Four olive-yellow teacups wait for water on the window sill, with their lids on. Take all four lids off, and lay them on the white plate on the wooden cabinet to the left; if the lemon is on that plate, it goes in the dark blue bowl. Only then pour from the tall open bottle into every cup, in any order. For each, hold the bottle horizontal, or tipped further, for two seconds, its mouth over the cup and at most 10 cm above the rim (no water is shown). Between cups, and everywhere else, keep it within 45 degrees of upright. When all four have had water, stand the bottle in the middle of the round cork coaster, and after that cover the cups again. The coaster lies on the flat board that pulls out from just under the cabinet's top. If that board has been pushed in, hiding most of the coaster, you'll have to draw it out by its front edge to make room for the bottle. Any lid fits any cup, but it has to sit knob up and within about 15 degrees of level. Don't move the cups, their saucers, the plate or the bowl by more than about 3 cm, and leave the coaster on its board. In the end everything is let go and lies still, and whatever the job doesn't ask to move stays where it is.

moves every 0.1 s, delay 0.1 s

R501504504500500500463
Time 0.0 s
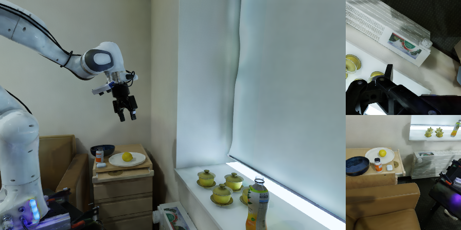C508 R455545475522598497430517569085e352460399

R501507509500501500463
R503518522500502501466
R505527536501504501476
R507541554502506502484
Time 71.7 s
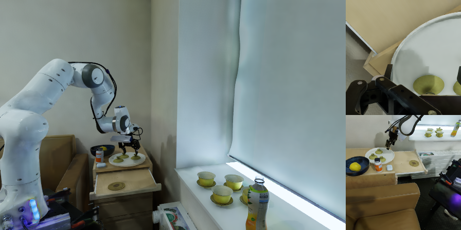C508 R435619586511596525406502534085e402490480

R568481431501512500500
R567481431501513500500
R566481431501513500500
R566481431502513500500
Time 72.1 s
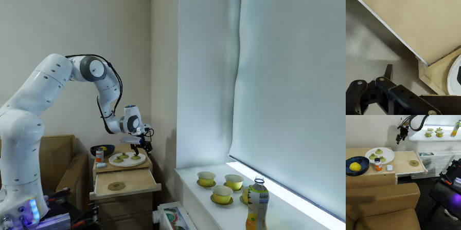C508 R459617567516596524412503548085e409484471

R566482431502514500500
R566482431502514500500
R566483432502514500500
R566483433502514500500
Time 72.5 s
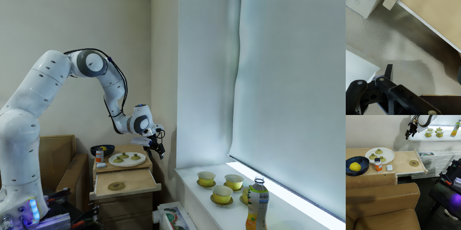C508 R481614546522595522422503563085e414480462

R567483434502515500500
R567484435502515499500
R568484436503515499500
R569484439503515499500
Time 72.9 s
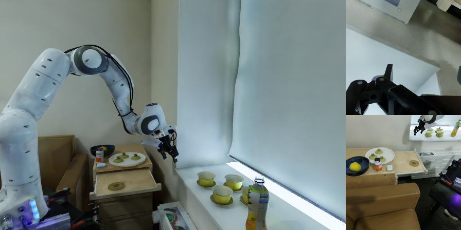C508 R503611525527595519435504576085e419479455

R571484440503514499500
R573486441502514499500
R574489441502514500500
R575492442502514501500
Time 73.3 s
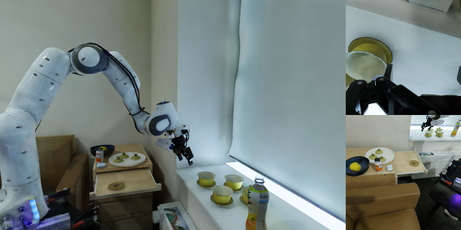C508 R524606505533593516450503586085e424480448

R576494443502513501500
R578495443502512501500
R579496443502512501500
R580496444502511501500
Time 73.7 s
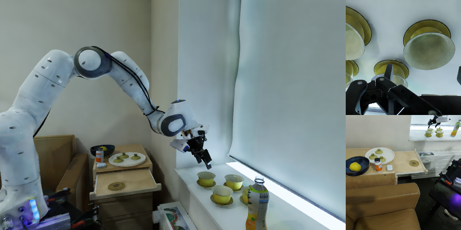C508 R546603485537592511465503594085e430484442

R581497444502511501500
R581499445502510501500
R580501446503509501500
R572508454503506501500
